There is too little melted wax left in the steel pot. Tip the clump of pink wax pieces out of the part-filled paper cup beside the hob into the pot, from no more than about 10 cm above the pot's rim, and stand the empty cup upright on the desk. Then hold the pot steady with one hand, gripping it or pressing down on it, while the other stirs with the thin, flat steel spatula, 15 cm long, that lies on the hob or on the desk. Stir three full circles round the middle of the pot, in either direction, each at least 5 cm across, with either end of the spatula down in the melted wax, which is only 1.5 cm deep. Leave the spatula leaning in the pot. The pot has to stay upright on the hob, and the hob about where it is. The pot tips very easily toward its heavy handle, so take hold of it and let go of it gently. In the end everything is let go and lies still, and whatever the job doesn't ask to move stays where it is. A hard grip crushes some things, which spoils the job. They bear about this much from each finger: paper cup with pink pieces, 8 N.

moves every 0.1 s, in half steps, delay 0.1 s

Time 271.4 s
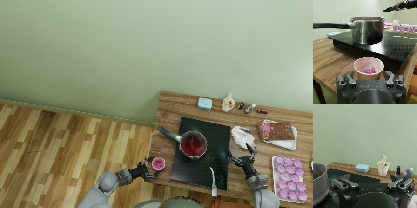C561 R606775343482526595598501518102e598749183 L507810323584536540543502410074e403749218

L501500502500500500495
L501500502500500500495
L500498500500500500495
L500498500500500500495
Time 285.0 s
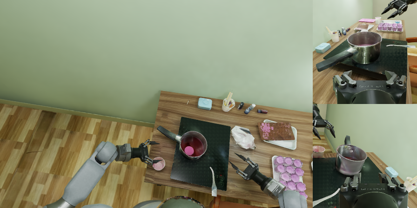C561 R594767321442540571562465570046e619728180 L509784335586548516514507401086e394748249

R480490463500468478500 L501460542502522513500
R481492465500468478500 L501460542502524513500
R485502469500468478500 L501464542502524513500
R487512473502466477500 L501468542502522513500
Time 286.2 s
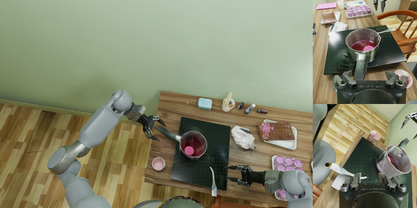C561 R585775304434571526483453586046e639713195 L512774356568569475460506408086e407730304

R487522478500468478500e535458543 L501512533501522511500e531428567
R486520476501466479500e534454546 L498508532499520512500e528412566
R488522475499466480500 L494510528501514511500
R486524476499466480500 L496506520501508506500
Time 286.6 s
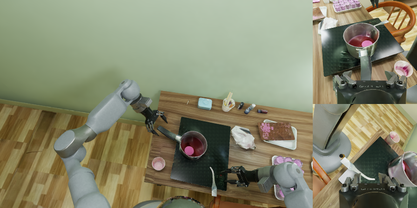C561 R583780299442580512457457579046e645706204 L512776362557575466446503416086e414718317

R486522476500466478500 L499504507
R486520476501466479500 Le496466511
R487520478501466479500 Le494462510
R487522478500466478500 L495498503
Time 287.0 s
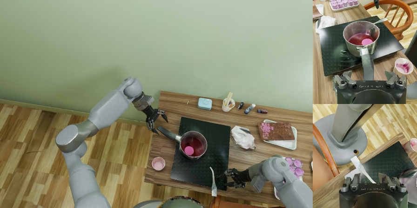C561 R581785294454589500433465566046e650697215 L513777363555575464444502417086e416713320

R486522476500466478500
R487522473499466480500
R486522471499466480500 Le495464509
R489524472500466478500 Le496456511
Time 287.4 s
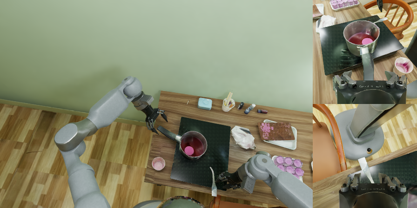C561 R579789290469595491415477548046e653686231 L513776363555575465444502417086e415711320

R487522473498468479500 L493500504
R488518475498472483500
R491514482498478487500
R492512484499482489500 Le500462509
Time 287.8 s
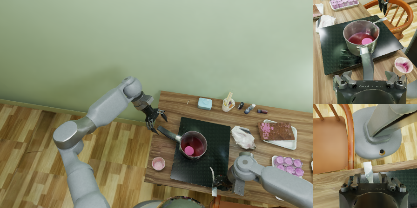C561 R578794286485598487405489530046e652675249 L512776363555576465444502417086e415706321

R494510487500484491500 Le501456511
R493510486500484491500 L495500504
R495510489500484491500
R495508489500486491500
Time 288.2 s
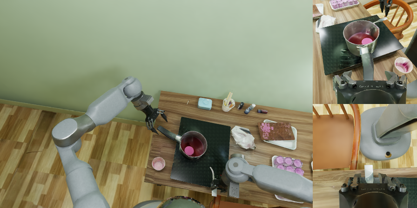C561 R577796284493599486402496519046e649672260 L512776363555576465444502417086e415702322

R496508491501488493500 Le504468507
R496504493500492496500 Le504468507
R498500496
hold
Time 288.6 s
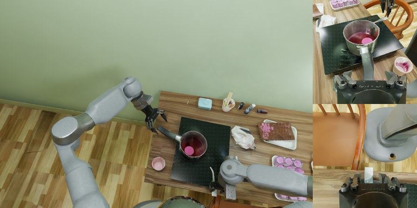C561 R576797283498599486401500512046e647671267 L512776363555576465444502417086e415699323

hold
hold
hold
hold
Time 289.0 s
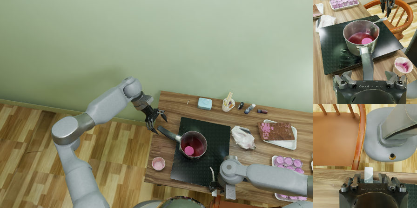C561 R576797283499599486401500512046e647671267 L512776363555576465444502417086e415699323

hold
hold
hold
R500510500 L504508498500500500471
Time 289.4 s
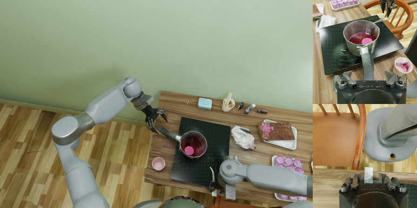C561 R576797282499599486401500512046e647671268 L512776363555576465444502417086e415698323

R502520499 L506516495500500500471
R504526503 L507524492500500500479
R504526503 L505526491498500501494e506494504
R504524503 L505522491e507488505
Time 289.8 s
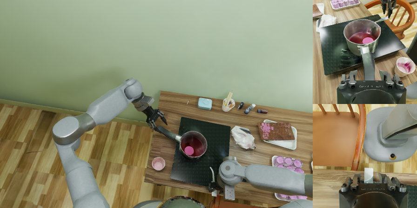C561 R576800282499599485401500512046e646673269 L514779363556575465444503417058e415699323

R503520501 L503516496
R503516501500498500500 L503512496
R503514501 L505514496
R503514501 L504518494
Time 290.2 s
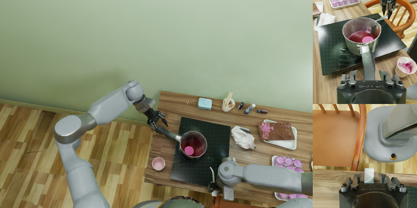C561 R576804282499599485401500511046e645674272 L515782362556575465444502417057e416698324

R501512502 L502518495
R502508504 L498510496e501490502
R502504504 L498506496e501488502
R502502504
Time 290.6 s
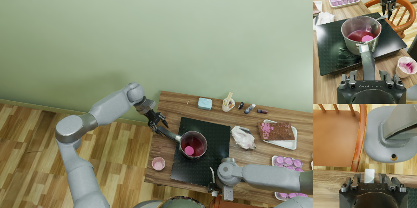C561 R577806282499599485401500511046e645675273 L515784361555575465444502417057e417698324

hold
hold
hold
hold
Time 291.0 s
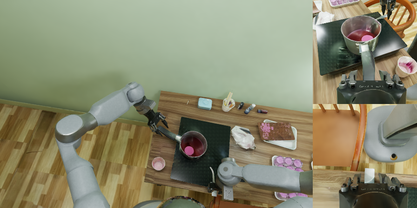C561 R577806282499599485401500511046e645675273 L515784361555575465444502417057e417697324

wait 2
R500500500500500500494 L500500500500500500494
R500500500500500500494 L500500500500500500494
R500500500500500500488 L500500500500500500488
R500500500500500500488 L500500500500500500488
R500500500500500500488 L500500500500500500488
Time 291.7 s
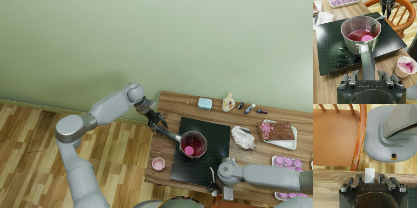C561 R577806282499599485401500511035e645675273 L515784361555575465444502417047e417697324

R500500500500500500488 L500500500500500500488
R500482500500500500488 L500500500500500500488
R500464500500500500488 L500500500500500500488
R499444512500500500494 L500500500500500500488
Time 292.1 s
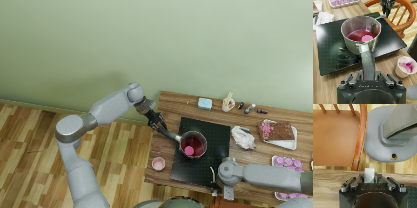C561 R577804282499599485401501511026e646674271 L515784361555575465444502417032e417697324

R499434525501500502494 L500500500501500502488e502482504
R499446530503500501494 L500500500501500502494e504480503
R502456539502500499504 L500500500500500500494
R503460543 L500500500500500500494
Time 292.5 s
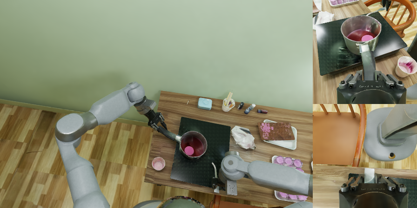C561 R577793286498599484401500512026e647669266 L515784361555576465444502417031e418695325

R508464552 L498500501500500500504
R504472540
R504478531
R503482525
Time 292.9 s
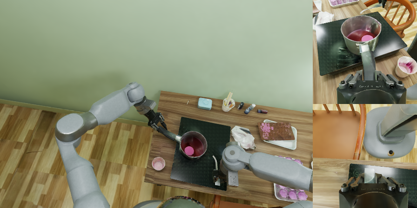C561 R578787294498599485401500511026e645666267 L515784361555576465444502417031e418695325

R503484521 Le504482503
R502486517 Le504482503
R501488515
R503490514
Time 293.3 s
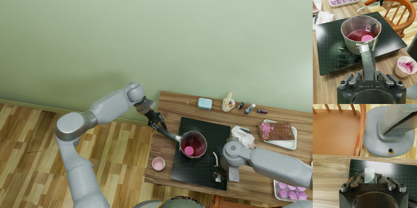C561 R578784297499599485401500512026e645664268 L515784361555576465444502417031e418693325

R503490514
R502488513
R502492508
R500496504
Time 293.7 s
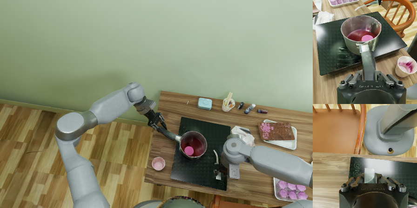C561 R578782300499599485401500512026e644663268 L515784361555576465444502417031e418693325

Le503488501
Le503488501
hold
hold
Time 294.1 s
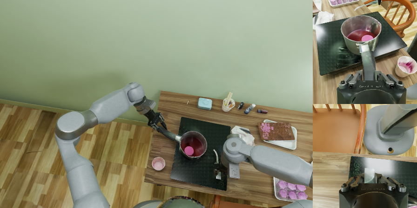C561 R578782300499599485401500511026e644663268 L515784361555576465444502417031e418692326

hold
R496500497500504504500e504502489
R485500492498518514500e514506469
R467498483494536528500e523512442
R447492488493554541500e531522418
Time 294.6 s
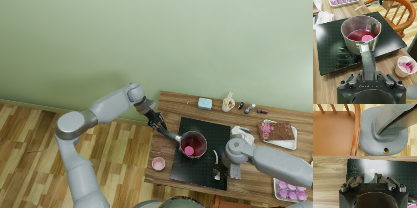C561 R575782298490598484402493520026e646664263 L515784361555576465444502417031e418692326

R427480505495568554500e534536396
R410462531497578566500e533556381
R403440565499586576500e526578376
R413418599500592582500e515598377
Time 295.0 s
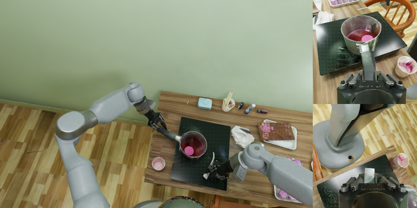C561 R558775303445583498435458564026e652673243 L515784361555576465444502417031e419692326

R434402624501594589500e503618387
R462392641500592591500e490638402
R495402640493588590500e476646420
R504398649492588597500e463666442
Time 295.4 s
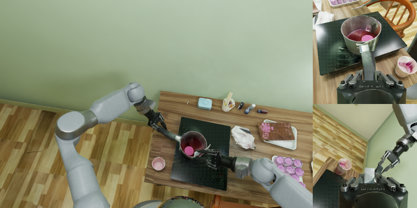C561 R547755328420539545517444581026e652695223 L515784361555576465444502417031e419692326

R511426622490572588500e452660470
R510456593485554574500e449636492
R503478574484542563500e450616507
R492492557484530550500e454594516
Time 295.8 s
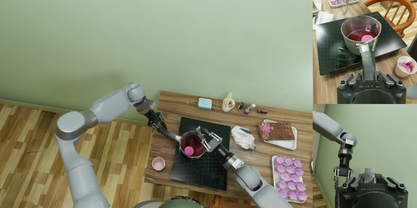C561 R550741353440502580578481559026e643724217 L515784361555576465444502417031e419692326

R485500538486520536500e463568516
R487498520493510521500e477540511
R492498506497504508500e491516504
hold
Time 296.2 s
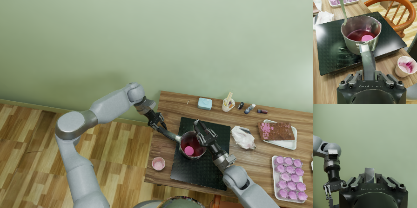C561 R549741360451496587587503549026e637736219 L515784361555576465444502417031e419692326

hold
hold
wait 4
R500530500500500500490
R500560500
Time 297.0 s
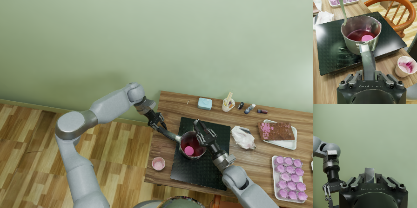C561 R548741360452496587587503549026e636737219 L515784361555576465444502417031e419692326

R502566499
R502566499
R502572499
R503568501
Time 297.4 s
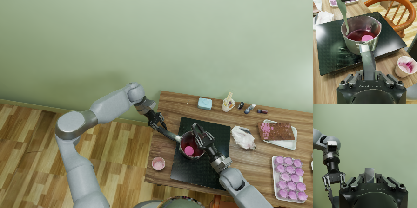C561 R548753360451495587587503549026e633741218 L515784361555576465444502417031e419692326

R504560500
R503558501
R479546497497500504490
R455526495495500509490
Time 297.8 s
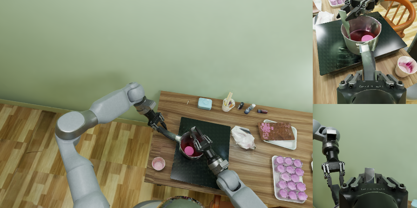C561 R547764360452496587587504549026e630745218 L515784361555576465444502417031e419692326

R447508475495500512490
R452504457494500510490
R465502437491498509490
R481500429493498508490
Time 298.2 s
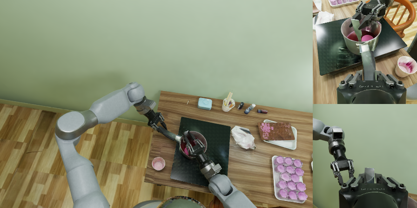C561 R538766354452496588587512548026e626748215 L515784361555576465444502417031e419692326

R507502428495500503490
R521504429495500498490
R541502442496500495490
R555500453499498494490
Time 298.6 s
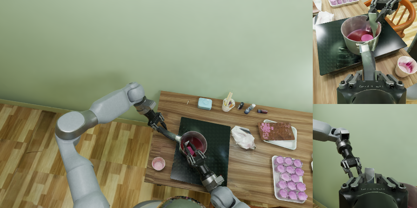C561 R540766340452499588587515548026e631739208 L515784361555576465444502417031e419692326

R565502479502500490490
R570504497501500488490
R563504525504500489490
R553506545505498488490
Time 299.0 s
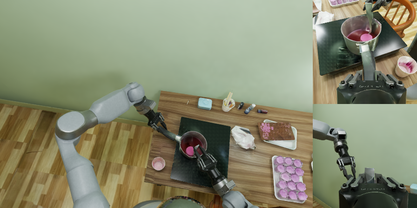C561 R552766337452501588587509548026e639727207 L515784361555576465444502417031e419692326

R534502564507500492490
R517502572508502494490e477556520
R490500570506500499490e464572522
R475500568504500500490
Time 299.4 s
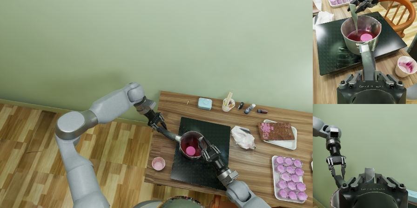C561 R557766349451499587587503549026e637732211 L515784361555576465444502417031e419692326

R458496556504500503490
R447498546502500508490
R437500517498500510490
R434500497496500511490
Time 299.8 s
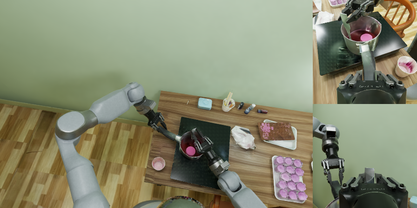C561 R548766359451496587587504549026e629745217 L515784361555576465444502417031e419692326

R441498466495500512490
R450498449493500512490
R471502432493498508490
R489500427494498505490
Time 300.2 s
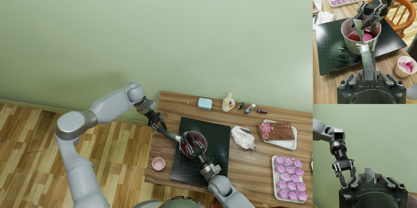C561 R538766352452496588587513548026e626748214 L515784361555576465444502417031e419692326

R517502429494500501490
R529502432495500498490
R548502448497500495490
R560502459498500492490
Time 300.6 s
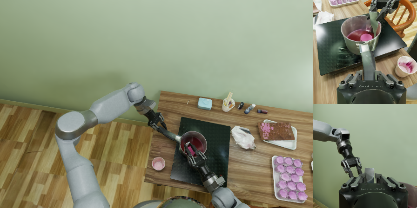C561 R541766339452499588587515548026e631738206 L515784361555576465444502417031e419692326

R570504488502500490490
R568504507504498489490
R560504535505500488490
R548504552505500488490
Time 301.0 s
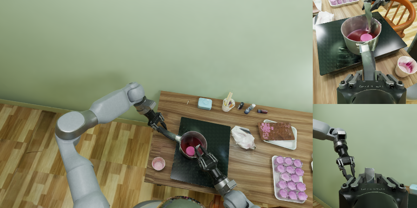C561 R554766338451500587587508549026e639727207 L515784361555576465444502417031e419692326

R524502566507500492490
R508502574508502494490e472564525
R483500569506502499490
R469498564504500503490
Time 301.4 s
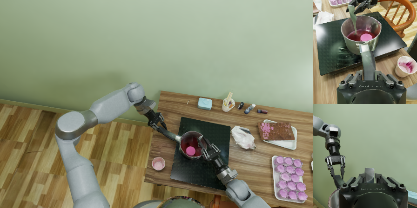C561 R557766350451499587587502549026e636734212 L515784361555576465444502417031e419692326

R451498551501498506490
R443498539502500508490
R435500508498500510490
R435502485495500512490
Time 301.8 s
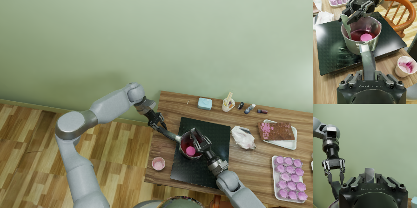C561 R547766359451496587587505549026e629746217 L515784361555576465444502417031e419692326

R446498458495500512490
R459500440492500511490
R481502429493498508490
R497500426493498504490
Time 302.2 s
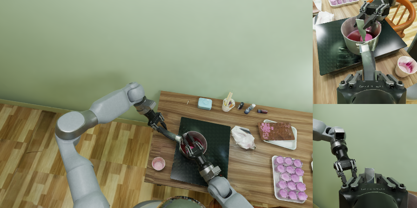C561 R537766351452496588587513548026e626747213 L515784361555576465444502417031e419692326

R522504431495500498490
R535500436496500497490
R554502456499500494490
R565502468500498491490
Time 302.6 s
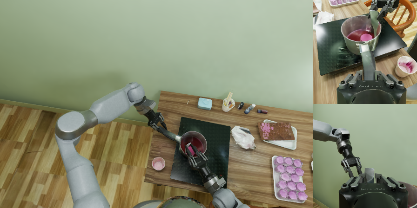C561 R542766338452499588587514548026e632736206 L515784361555576465444502417031e419692326

R570504497503500487490
R566504517503500487490
R552504543506500490490
R538504559506500490490
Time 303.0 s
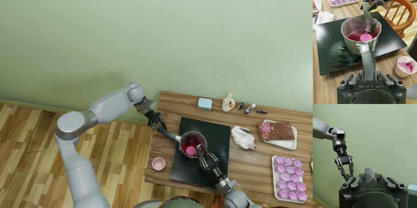C561 R555766339451501587587507548026e639727207 L515784361555576465444502417031e419692326

R517502572506500495490
R498498572507500496490e469566527
R477500567505502502490e460574528
R463498561
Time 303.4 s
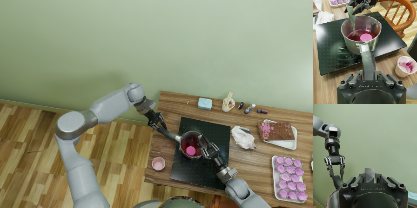C561 R556766352451499587587502549026e635735212 L515784361555576465444502417031e419692326

R447498542501500506490
R441496529500500509490
R461502515499500507490
R469500495498500505490
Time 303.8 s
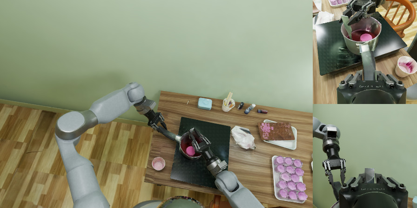C561 R546766359452496587587505549026e628747217 L515784361555576465444502417031e419692326

R469504482496500506490
R464502476497498508490
R474502484498500505490
R496500500495500504490
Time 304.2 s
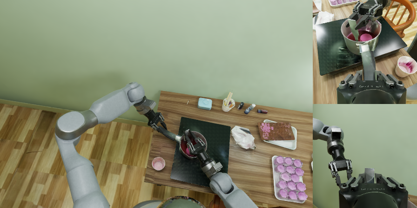C561 R540766357452495587587509549026e625750217 L515784361555576465444502417031e419692326

R507502510494500505490
R512500514
R511502513496500502490
R512504512495502503490
